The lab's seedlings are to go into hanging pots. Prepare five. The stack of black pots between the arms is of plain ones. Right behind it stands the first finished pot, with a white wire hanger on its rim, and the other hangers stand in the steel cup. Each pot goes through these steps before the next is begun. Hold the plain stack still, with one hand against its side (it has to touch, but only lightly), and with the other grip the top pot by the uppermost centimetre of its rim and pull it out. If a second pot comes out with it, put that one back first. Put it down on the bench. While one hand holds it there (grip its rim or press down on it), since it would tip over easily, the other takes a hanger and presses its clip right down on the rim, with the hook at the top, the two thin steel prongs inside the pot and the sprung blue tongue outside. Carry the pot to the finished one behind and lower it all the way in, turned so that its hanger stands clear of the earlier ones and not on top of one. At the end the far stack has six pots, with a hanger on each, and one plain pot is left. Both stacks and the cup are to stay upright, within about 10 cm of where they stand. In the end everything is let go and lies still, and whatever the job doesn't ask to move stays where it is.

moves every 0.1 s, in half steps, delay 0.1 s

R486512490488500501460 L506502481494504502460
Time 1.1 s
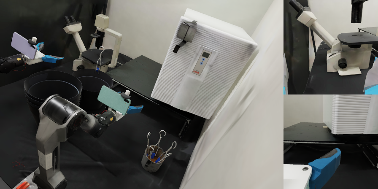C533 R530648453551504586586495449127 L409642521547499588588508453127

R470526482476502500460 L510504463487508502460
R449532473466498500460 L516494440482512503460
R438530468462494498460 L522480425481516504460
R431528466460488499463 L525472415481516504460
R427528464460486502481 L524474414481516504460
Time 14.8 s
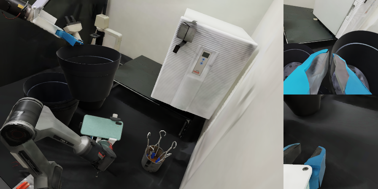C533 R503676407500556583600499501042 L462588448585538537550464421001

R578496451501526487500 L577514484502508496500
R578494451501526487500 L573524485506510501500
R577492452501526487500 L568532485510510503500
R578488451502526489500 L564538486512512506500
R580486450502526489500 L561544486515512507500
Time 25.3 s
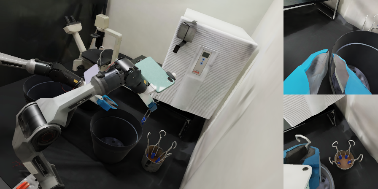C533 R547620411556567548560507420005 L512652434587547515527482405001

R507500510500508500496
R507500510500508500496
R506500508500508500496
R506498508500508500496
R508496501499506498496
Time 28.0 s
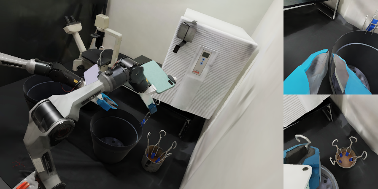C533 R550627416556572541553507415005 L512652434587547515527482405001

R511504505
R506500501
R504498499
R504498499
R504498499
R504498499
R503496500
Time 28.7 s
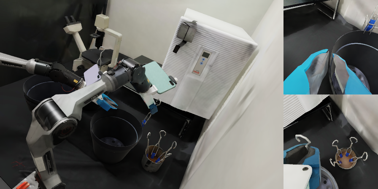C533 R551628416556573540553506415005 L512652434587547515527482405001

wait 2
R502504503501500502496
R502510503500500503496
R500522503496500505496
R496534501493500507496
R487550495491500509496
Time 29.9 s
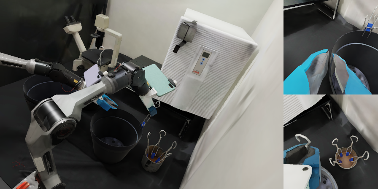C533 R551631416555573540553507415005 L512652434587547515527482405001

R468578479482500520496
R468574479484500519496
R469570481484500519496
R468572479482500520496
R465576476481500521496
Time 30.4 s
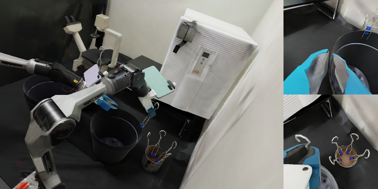C533 R550633416554574540553507415005 L512652434587547515526482405001

R464578474481500521496
R464578474481500521496
R465578476481500521496
R464578474481500521496
R464578474481500521496
R464578474481500521496
R464578474481500521496
R464578474481500521496
R464578474481500521496
R477552485488500514496
R488524494495500506496
R493518497495500503496
R496508501498500501538
R501494504502500496538
R491486494499498496526
R478478484498498497506
R465474471495498496500
R455470461494496495500
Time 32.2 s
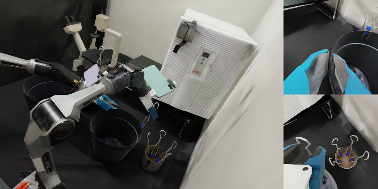C533 R551631416555573540553506416041 L512652434587547515526482405001

R456478453492496496500
R462492444490498497500
R475512431484504499500
R487524423483508500500
R499530417481510501500
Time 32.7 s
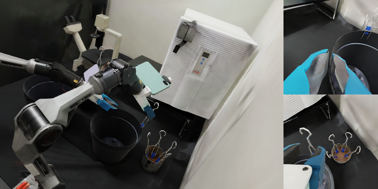C533 R545626409558571540555502416041 L512652434587547515526482405001

R509532413481514501500
R512534420484514502500 L492488506501500504500
R509534430485512503500 L484476512502500506500
R501524450490508503500 L475452523502498506500
R495514469494504502500 L471430535502496503500
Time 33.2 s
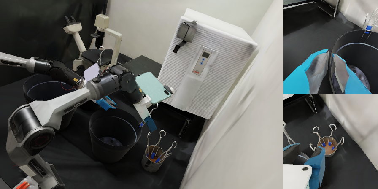C533 R548632395561575528547494412041 L510652435585550515527483405001

R492506481 L474426533
R492504486 L476408539503494493500
R491504487 L476388542501490487500
R491504487 L482382537500490483500
R492506489 L479374540500490480500
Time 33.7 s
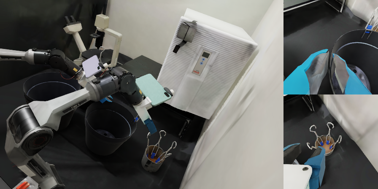C533 R549632393561575526547493412041 L503647441580557518531486406001

R493506490 L475372545499488478500
R495506493 L478386538499488481500
R498502497 L475382540498486480500
R498500501 L471378543496484478500
L477390536499486478500
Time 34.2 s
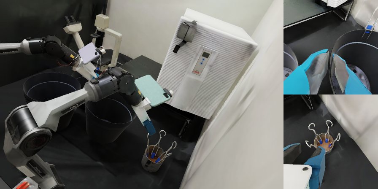C533 R548633392560576525546492412041 L498634448580555522537484408001

L472386540498484477500
L470380544497484475500
L477394536498486477500
L472388540497486475500
L467382543496484474500
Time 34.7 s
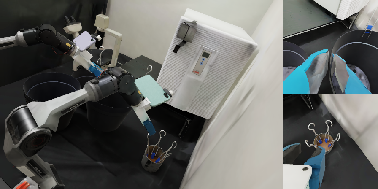C533 R548633391561576525546492412041 L492623454580552528544480412001

L474398533497488475500
L471396535499486474500
L468392541497486472500
L461388552499482471500
L454382560502482472500
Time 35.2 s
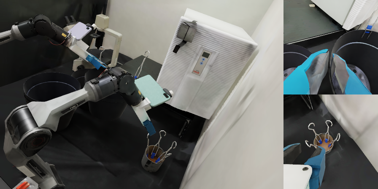C533 R548633391561576525546492412041 L487614461581548533550474417001

L464396546503486476500
L462406550506486478500
L458414555509486481500
L455426567510484483500
L449426573511482485500
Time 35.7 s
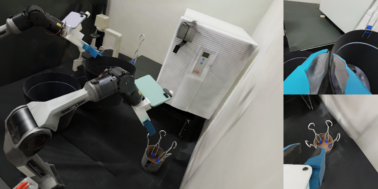C533 R548633391561576525546492412041 L479606471580544541556472422001

L444430577512482486500
L443432575512484486500
L443436568512486489500
L442440564512486489500
L441444562510488490500
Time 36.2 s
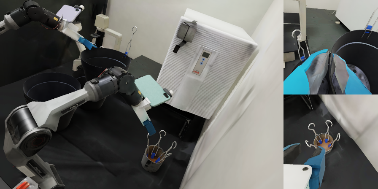C533 R548633391561576525546492412041 L469605487574544551565475428001

L440446560510490490500
L458446540510492490500
L463448531509494491500
L467450526509496491500
L467450529509496491500
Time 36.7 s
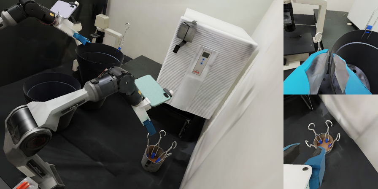C533 R548633391561576525546492412041 L459605497569545556570479431001

L473452527510496490500
L476450525510496490500
L484450519510498490500
L487446517512498489500
L489446515511498487500
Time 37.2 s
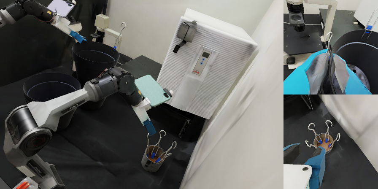C533 R548633391561576525546492412041 L453606502566547558572482433001

L489448515509498489500
L489444515511498487500
L490444514511498487500
L497448510509498489500
L499448506508498487500
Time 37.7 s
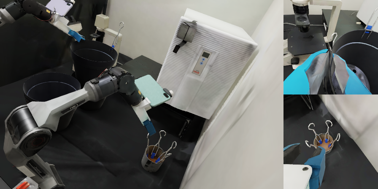C533 R548633391561576525546492412041 L450606504565547560573484433001

L502448503508500487500
L503452505508500487500
L503452505508500487500
L503452505508498487500
L503454505509498489500
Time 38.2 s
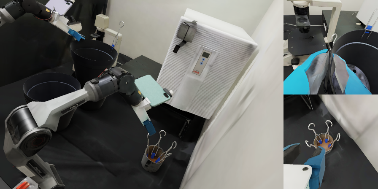C533 R548633391561576525546492412041 L450605505565546560573484433001

L502464503507500490500
L500474500505500494500
L498486497
L498498497
hold
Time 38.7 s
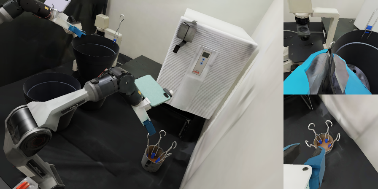C533 R548633391561576525546492412041 L451599505567540562572483433001

L500504500
L500504500
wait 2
L506516505497500502500
L514528510494500502500
L519554516492500506500
L524578520487500509500
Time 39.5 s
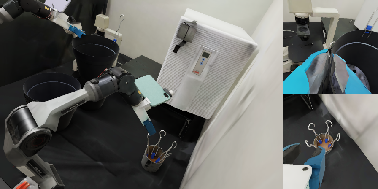C533 R548633391561576525546492412041 L451600506567541562572483433001

L521592519489500508500
L516596516490500507500
L510592510
L503574505502500499500
L501560504504500495500
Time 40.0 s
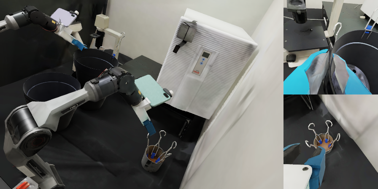C533 R548633391561576525546492412041 L454619508564550558573483434001

L501556504505500494500
L503558505504500495500
L503562505
L502540503
L502534503
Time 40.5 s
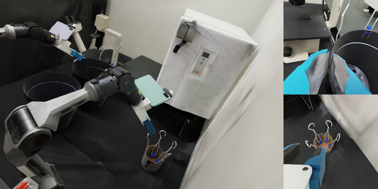C533 R548633391561576525546492412041 L454636507565549558573482434001

L501530504
L501530504
L501524504
L500520503
L500514503
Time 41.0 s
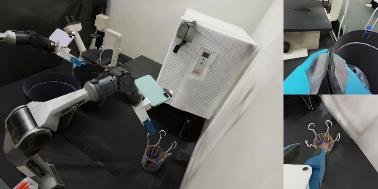C533 R548633391561576525546492412041 L454644507565548558573482434001

L498514501
L498512501501500502500
L498514501
L498514501
L500518500
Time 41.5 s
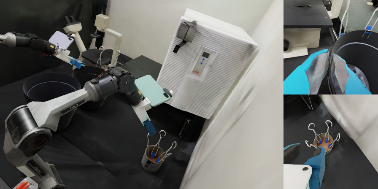C533 R548633391561576525546492412041 L454647507565548558573482434001

L500514500
L498510501
L498508501
L500508500
L498508501
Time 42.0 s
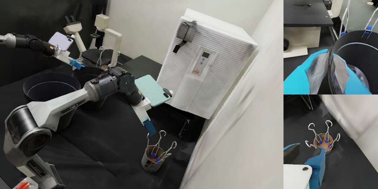C533 R548633391561576525546492412041 L454648507566547559573482434001

L498508501
L500508500
L500508500
L498508501
L500508500
L500506500
L500506500
L500506500
L500506500
L500506500
L500506500
L500506500
L500506500
L500504500
L500504500
L500504500
L500504500
L500504500
L500504500
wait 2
R487506512501490502500 L500504500498500501534
R470512524504478502500 L500504500498500501534
R448526534506466505500 L500488497498500501522
R435534537507460507500 L499466496500502500500
R430538536509458509500 L495444489500504497500
R428538537509458509500 L493432483501506494500
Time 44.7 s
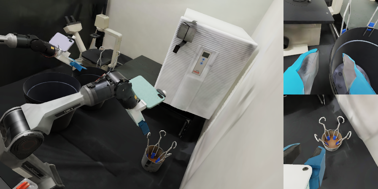C533 R541637395554577534559494420041 L454650507565550558573483434033

R428538537509458509500 L482430468500506493500
R426538538510460507500 L474426457501506492500
R425538536511460509500 L466430446501508492500
R427538535511460509500 L460444438501508494500
R427536535513460508500 L455458431499510496500
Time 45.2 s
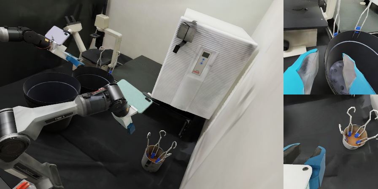C533 R524647401533579552582503443041 L450640500568549554569482430033

R424538535513460508500 L456466428498508497500
R423538533513460508500 L456470428498510494500
R421538534514460510500 L456472428498508494500
R420538533514460510500 L458474427498510494500
R420538533514458510500 L458476427498508494500
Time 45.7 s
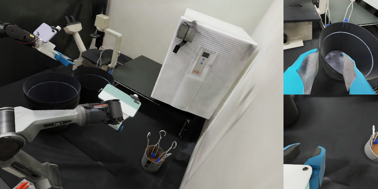C533 R512654407515576563594509467041 L442636488572549550564481426033

R422540532515458511500 L456478425499510496500
R423542530515460511500 L456480425499510496500
R425544529515462511500 L458484424501510494500
R428544530517462510500 L458486427501510494500
R423544530517462510500 L458490427501508494500
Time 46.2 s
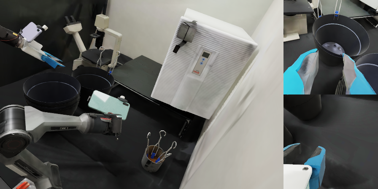C533 R497664413491569571599514499041 L432635473576548544559480421033

R421542530519460509500 L459494429502508496500
R418542529517462507500 L461498439502506496500
R419540528517462507500 L467500450502504496500
R442526519513474508500 L479496468
R451522518512480506500 L490490480
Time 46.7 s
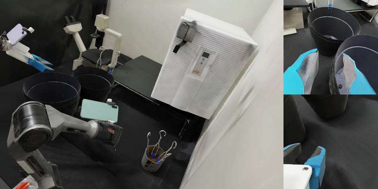C533 R484672417472562573596515525041 L425636462577548542555481419033

R450520516510482507500 L496486488
R449520514510482507500 L499486491
R458516513507486507500 L499488491
R465514510507488507500 L499488491
R470512507505492507500 L500490493
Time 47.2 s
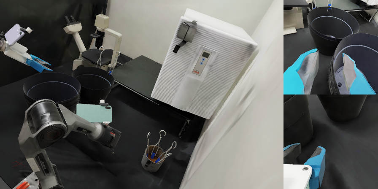C533 R476677420460557571590512541041 L424636460578547542555481419033

R472512505503494508500 L499494496
R474510504503494508500
R476510505503494508500
R476510505503494508500
R475508503503496508500
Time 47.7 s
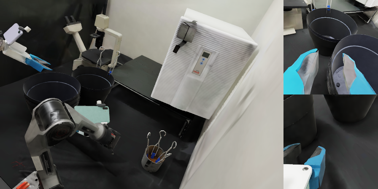C533 R473680420455556570588512547041 L424635460579546542555480419033

R480504502500498507500
R484500502500500507500
R487500502500502507500
R490500503499502508500
R490500503499502508500
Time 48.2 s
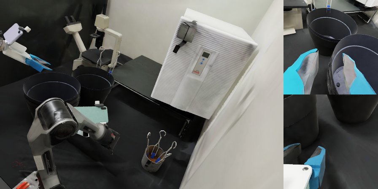C533 R471681421453555569586511549041 L424635460579546542555480419033

R491500501500502507500
R493498500499502506500
R493498500
R496498501
R497498500
